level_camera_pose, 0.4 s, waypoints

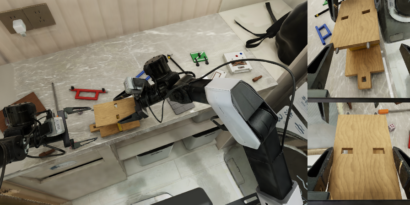R -107 558 312, -89 38 -23, -26 -1 97, 79. L -197 561 265, 89 25 37, 28 35 -90, 92. Camera 675, 0 85 52, 100 0 0
R473639328411538477474499597079 L451640316589525537528535410092

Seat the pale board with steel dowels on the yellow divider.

R471643330412538472469499595038
